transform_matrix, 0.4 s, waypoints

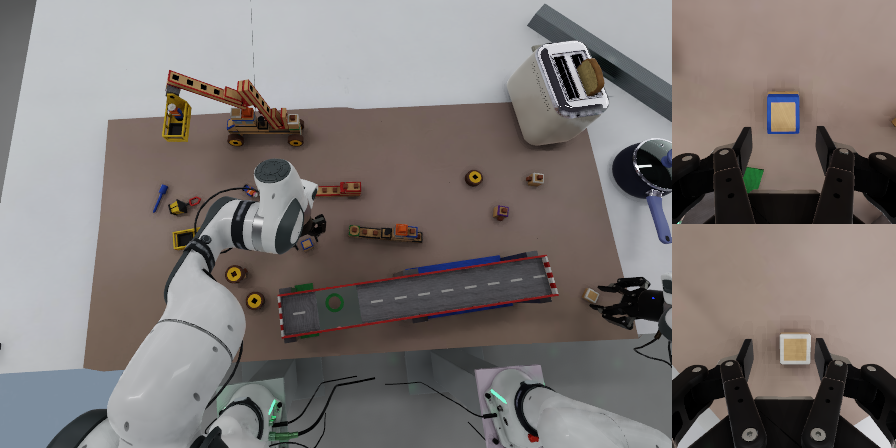R 283 -603 48, 15 21 -97, 80 -60 -1, 58. L 480 210 57, -24 -9 -97, 34 -94 0, 57. Camera 324 140 934, 23 -2 -97, -5 -100 1
right matrix: 0.578 0.803 0.148 0.283 0.774 -0.596 0.212 -0.603 0.258 -0.008 -0.966 0.048; gripper: 0.058
left matrix: 0.907 0.344 -0.242 0.480 0.331 -0.939 -0.094 0.210 -0.260 0.005 -0.966 0.057; gripper: 0.057

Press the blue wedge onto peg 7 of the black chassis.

right matrix: 0.572 0.805 0.156 0.289 0.778 -0.593 0.207 -0.616 0.259 0.002 -0.966 0.046
left matrix: 0.908 0.342 -0.243 0.480 0.329 -0.940 -0.093 0.210 -0.260 0.004 -0.966 0.057; gripper: 0.058
